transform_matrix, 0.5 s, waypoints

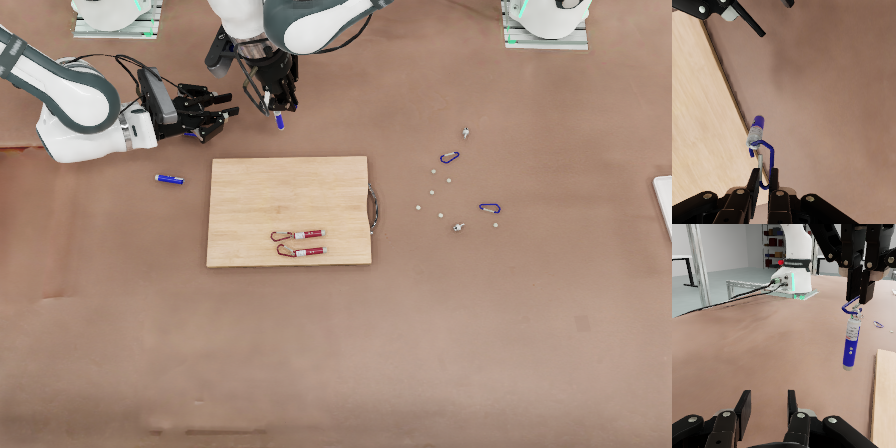R 299 -202 85, -44 84 -32, 89 46 0, 34. L 339 -67 159, 5 20 -98, -95 31 2, 12. Camera 872 23 1030, -32 0 -95, -1 100 0
right matrix: -0.144 0.886 -0.442 0.299 0.281 0.465 0.840 -0.202 0.949 -0.003 -0.315 0.085; gripper: 0.034
left matrix: -0.308 -0.950 0.049 0.339 -0.928 0.311 0.204 -0.067 -0.210 0.017 -0.978 0.159; gripper: 0.012

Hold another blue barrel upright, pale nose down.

right matrix: -0.182 0.962 -0.206 0.307 0.645 0.275 0.713 -0.230 0.742 -0.003 -0.670 0.085
left matrix: 0.367 -0.927 -0.079 0.415 -0.907 -0.376 0.192 -0.033 -0.207 0.001 -0.978 0.154; gripper: 0.000
